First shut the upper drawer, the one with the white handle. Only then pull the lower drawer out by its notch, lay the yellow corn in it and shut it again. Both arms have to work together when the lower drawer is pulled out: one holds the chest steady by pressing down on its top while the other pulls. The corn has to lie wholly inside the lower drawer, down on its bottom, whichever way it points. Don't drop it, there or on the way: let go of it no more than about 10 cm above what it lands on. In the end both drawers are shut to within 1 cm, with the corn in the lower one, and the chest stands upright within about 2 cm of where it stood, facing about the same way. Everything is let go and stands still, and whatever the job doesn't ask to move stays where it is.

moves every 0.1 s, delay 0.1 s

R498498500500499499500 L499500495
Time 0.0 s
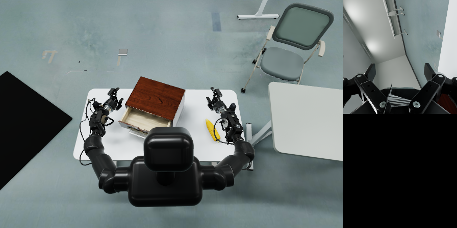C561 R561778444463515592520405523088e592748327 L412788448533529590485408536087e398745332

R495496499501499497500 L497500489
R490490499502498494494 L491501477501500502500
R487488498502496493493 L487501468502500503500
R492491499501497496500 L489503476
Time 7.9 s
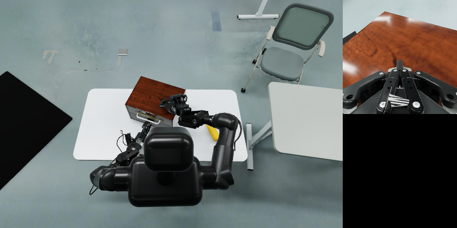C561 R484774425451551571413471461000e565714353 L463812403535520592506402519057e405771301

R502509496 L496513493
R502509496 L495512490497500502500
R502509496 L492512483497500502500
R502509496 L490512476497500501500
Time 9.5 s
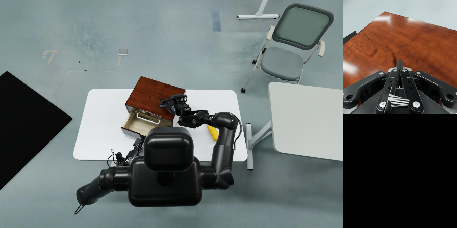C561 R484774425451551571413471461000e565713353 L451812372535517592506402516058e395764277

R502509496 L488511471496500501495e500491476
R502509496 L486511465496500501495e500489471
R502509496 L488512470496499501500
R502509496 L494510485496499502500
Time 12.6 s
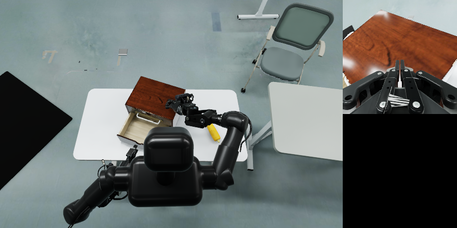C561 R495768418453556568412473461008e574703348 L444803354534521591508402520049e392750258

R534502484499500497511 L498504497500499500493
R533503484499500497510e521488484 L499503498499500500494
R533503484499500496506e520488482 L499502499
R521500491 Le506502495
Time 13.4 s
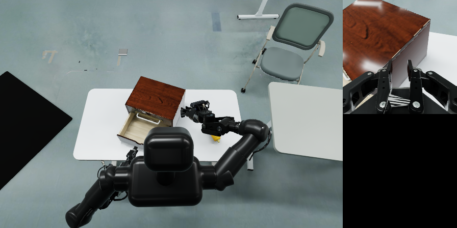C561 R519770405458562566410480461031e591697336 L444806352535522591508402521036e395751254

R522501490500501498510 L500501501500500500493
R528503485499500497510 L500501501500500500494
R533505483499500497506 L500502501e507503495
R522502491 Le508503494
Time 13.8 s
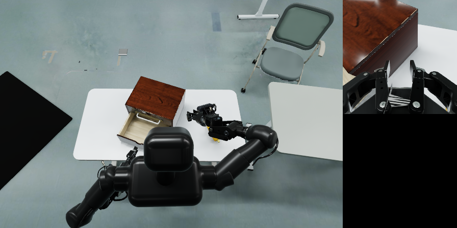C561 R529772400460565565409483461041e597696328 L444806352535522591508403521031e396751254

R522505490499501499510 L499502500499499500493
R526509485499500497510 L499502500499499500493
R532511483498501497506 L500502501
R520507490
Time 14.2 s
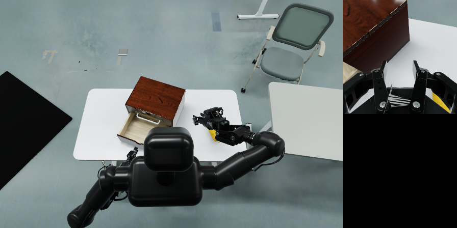C561 R539774395462566565409486461050e603696320 L444807352535523591508403522025e397752253

R520510491499501498510 L499501501500500500494
R524516487499500497510 L500501501501500500494
R529521483498501497506 L500502502e508504496
R519513489 L500501502e508503495
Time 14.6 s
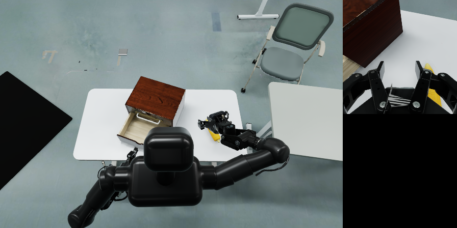C561 R549779390465568564408488462060e606697314 L444808352535523591508403521019e398752253

R518513490499500499509 L499501501499499499494
R522517488499499498509 L500502500499500500494
R530522485498501497506 L500502501
R519514490
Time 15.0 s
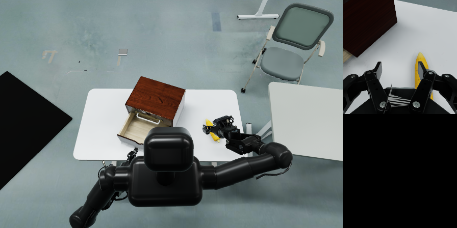C561 R557785385466570562408491461068e608698309 L444808352535524591508403522014e400753252

R519515490499501498510 L500501501500500500495
R523518488499500497510 L500501501500500500495e507503496
R529523485498501496506 L500502501e508503496
R519515490 L499502500
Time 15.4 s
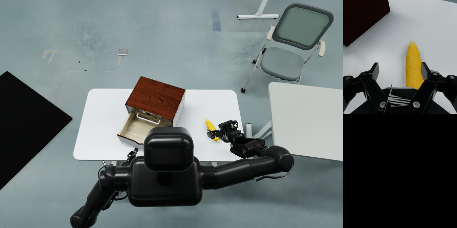C561 R565792381469572562408494461078e609700306 L444809353535524591509403522009e400753251

R515516492499501498506 L499501500
R515519494499500498506 L499501501
R515521492498500497500 L500502501
R510515495
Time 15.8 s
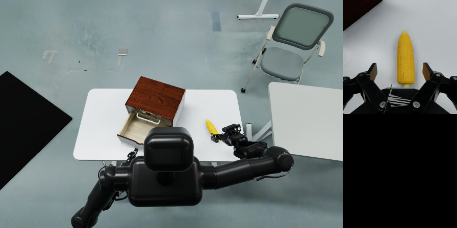C561 R572798378472574561407496462084e609701306 L444810352535524591509403523008e401754251

R506513498499499498500
R504513499 Le506502497
R502512499499499499500 L500500501e507502496
R501511499499500499500
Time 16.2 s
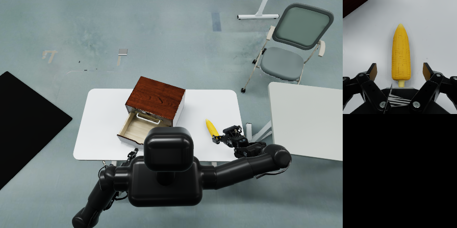C561 R575803378474575561407498462084e609702309 L444810353535524591509403522008e402754250

R501509500499500499500
R501506499
R500506501 L499501500500499500492
R499507502500500499500 L500501500500499500491
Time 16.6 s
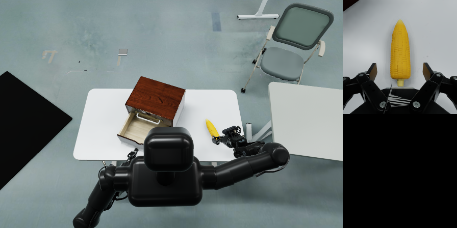C561 R575806378474576560407499462084e608703312 L444810353535524591508403522005e403755250

R499507502
R499504501
hold
hold
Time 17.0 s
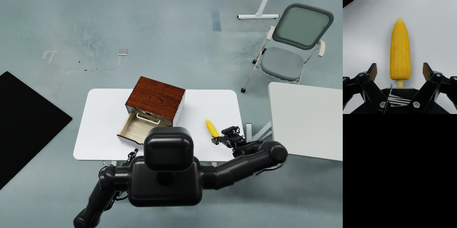C561 R575808378475576560408499462084e608705315 L444810353534524591508403522000e404755250

hold
R498505505
R496511509
R493520515
R491527518
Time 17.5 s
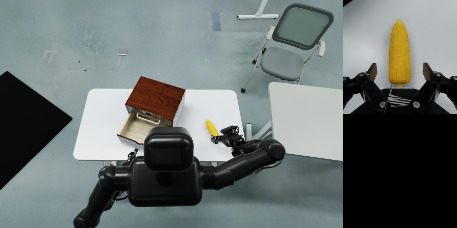C561 R574811381475576560407500463084e606707318 L444810353534524591508403522000e404755250

R492519511
R492517509
R494518513
R493516510
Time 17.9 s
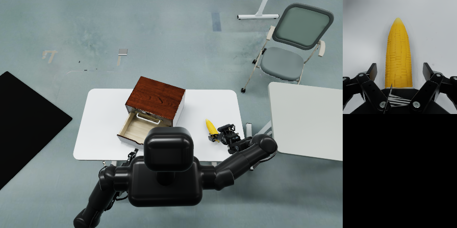C561 R572819387476576560407500463084e603713326 L444810353534524591508403522000e404755250

R495511505
R497505502499499500460
R498501501499500500460
R500500501500500500460
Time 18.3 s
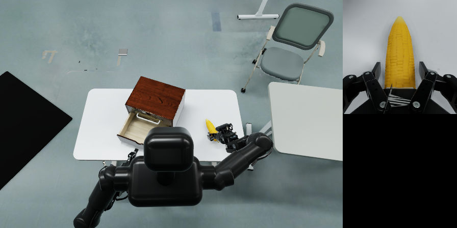C561 R571823389475577559407499462062e601717329 L444810353534524591508403522000e404755250

R499499501500500500460
R499499500500500500460
R499500500500499500460
R500500501500499500460
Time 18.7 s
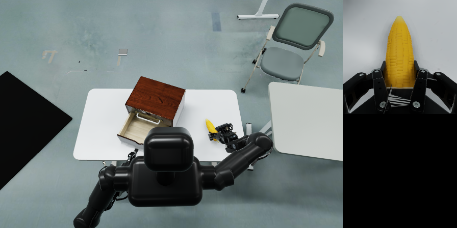C561 R571823389475577559407499462050e601716329 L444810353534524591508403522000e404755250

R499495500
R497490499
R495477498500498501490
R493467498499497503490
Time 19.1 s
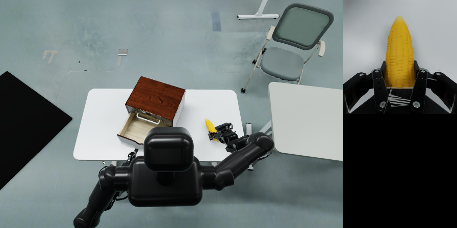C561 R569820389474577558408499461050e601714328 L444810353534524591508403522000e404755250

R492458499497494506490
R491454499496492508490
R493452501497492508490
R493453500496491509490
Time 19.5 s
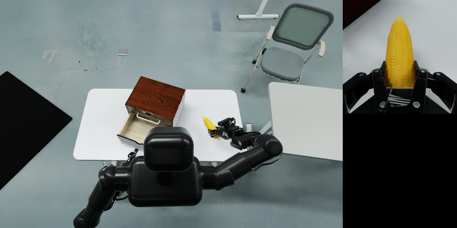C561 R565804387461577550413487453050e604704321 L444810353534524591508403522000e404755250

R496464501497493506490
R499474504500496503490
R498487502
R501495502
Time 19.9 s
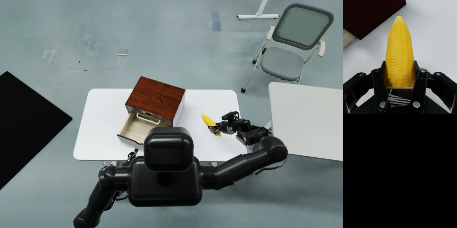C561 R563792386451576543419478446050e606699316 L444810353534524591508403522000e404755250

hold
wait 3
R494497499
R487493497499500501490
R476487494
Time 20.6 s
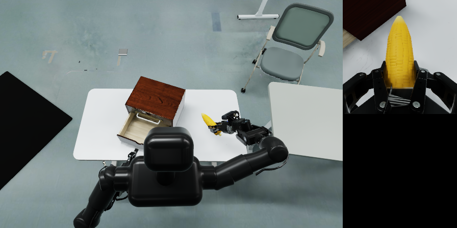C561 R562790386451576543419478446050e606699315 L444810353534524591508403522000e404755250

R470483494500499501490
R470483494
R471483494500498502490
R469483492
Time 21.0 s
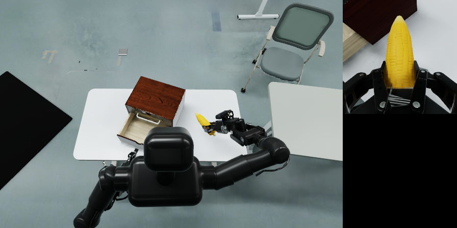C561 R551785383450576542420477445050e606696314 L444810353534524591508403522000e404755250

R468482492500498501490
R477488494
R477488495500499501490
R472485493499499501490
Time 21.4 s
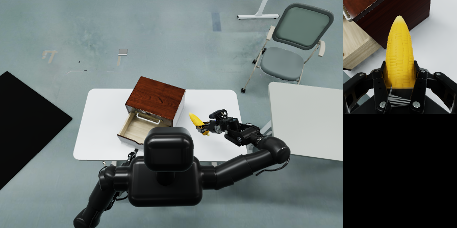C561 R540779381448575541421475445050e605695314 L444810353534524591508403522000e404755250

R466482491500497502490
R477488494
R478489494
R472485494499499501490
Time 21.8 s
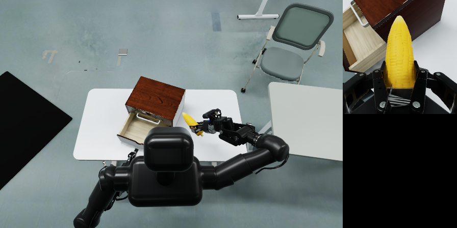C561 R530773378446575540422474444050e603693316 L444810353534524591508403522000e404755250

R466482491
R478488494
R475491494500498501490e493499511
R469492494e489498517
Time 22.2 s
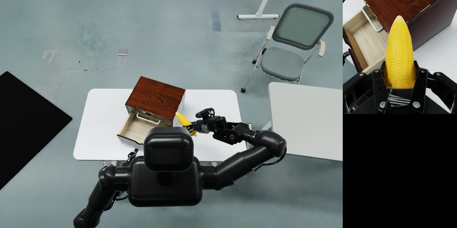C561 R520767376445574538423472443050e600690320 L444810353534524591508403522000e404755250

R464493490499497501490
R464500492499497501490
R464506495
R464511493499497500490
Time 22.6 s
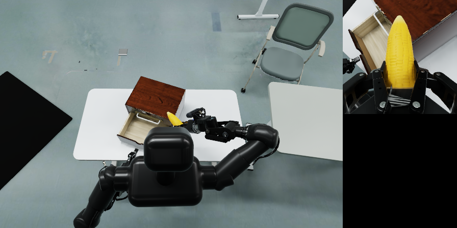C561 R506765374443573538424471442050e594689328 L444810353534524591508403522000e404755250

R478508494498497500490
R479509497
R471512498499500501490
R464516495499498501490
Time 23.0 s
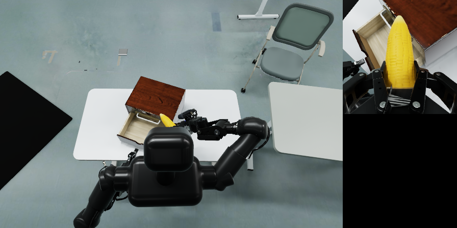C561 R495769373442573536425470441050e585689337 L444810353534524591508403522000e404755250

R477512495
R477512495499498501490
R470513498
R465516495498499501490
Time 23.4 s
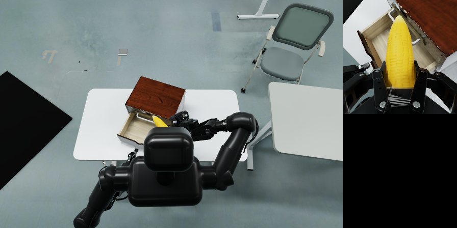C561 R484773372440572535426468440050e575693345 L444810353534524591508403522000e404755250

R476511495
R477512496499498500490
R471514499499499501490
R465516496
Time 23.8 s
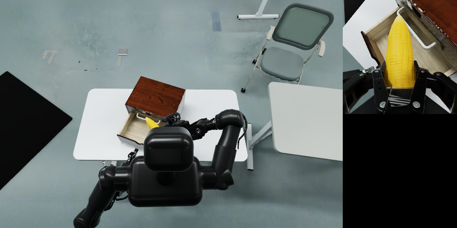C561 R473778372439572533428467439050e565697350 L444810353534524591508403522000e404755250

R477512496e474505506
R479514498499498501490e476507505
R475519505
R472522504499499501490
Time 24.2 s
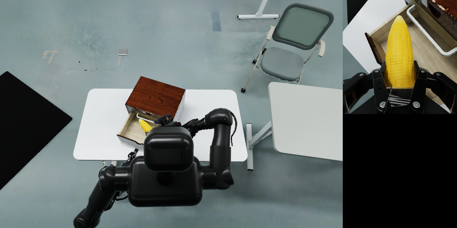C561 R463783372438572532429465439050e554702353 L444810353534524591508403522000e404755250

R479527504
R486533506
R492528505
R496529503e499530501
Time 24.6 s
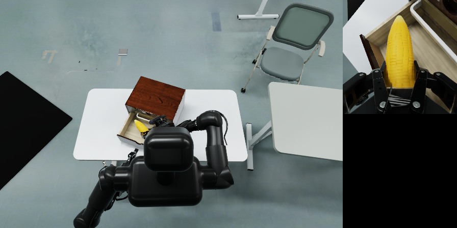C561 R455794375437571531430464439050e546711355 L444810353534524591508403522000e404755250

R500534504e503535501
R502528501
R502526500
R502529503
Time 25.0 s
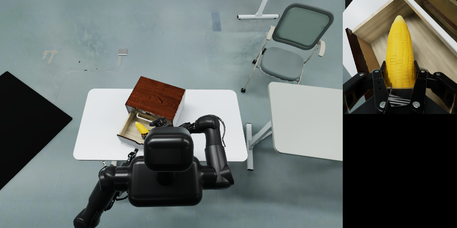C561 R455804377437571531430464438050e545721355 L444810353534524591508403522000e404755250

R503529503e502528496
R501523502e504526496
R501516500
R500510498
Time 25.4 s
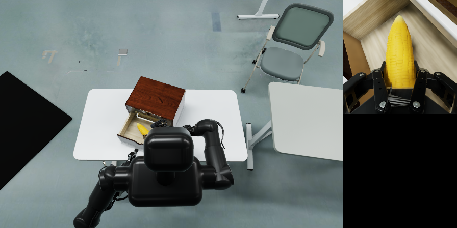C561 R456814379437571531430465438050e545730354 L444810353534524591508403522000e404755250

R499505498499499500514
R500503498499499500512e503505499
R500501499500500500509e503505499
hold
